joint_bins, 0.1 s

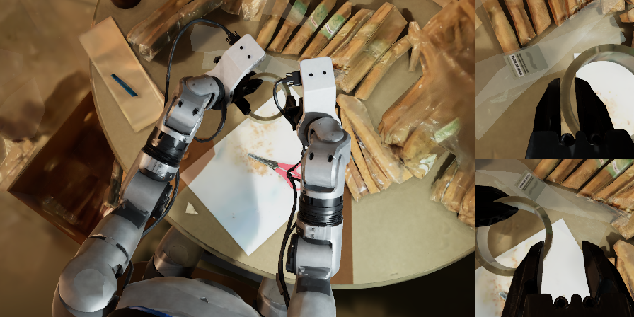R joints -57 0 2 20 -10 73 29, 420 -29 133, 61 36 -70, 50 -86 -1, 35. L joints -53 11 -1 33 7 55 -34, 439 62 91, 62 -43 -65, -50 -86 9, 14. Camera 148 -12 858, 17 7 -98, 36 -93 0

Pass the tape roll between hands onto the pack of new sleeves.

139 110 130 105 131 138 141 110 139 131 132 106 129 140 131 0
